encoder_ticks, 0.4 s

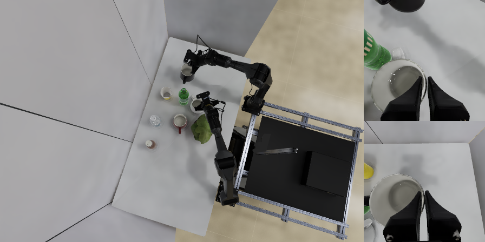R joints -6 100 -81 0 42 -8, 453 -369 157, 53 -7 -84, -3 -100 7, 6. L joints -60 129 -112 0 45 -5, 300 -191 92, 26 -48 -84, -81 -57 8, 8. Camera 313 180 1351, 6 -17 -98, -95 -32 -1
1975,3185,1126,2050,2528,1956,6,1361,3515,769,2053,2559,1988,8

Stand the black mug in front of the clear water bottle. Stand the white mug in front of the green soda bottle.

1975,3185,1126,2050,2528,1956,0,1361,3516,767,2053,2562,1986,21
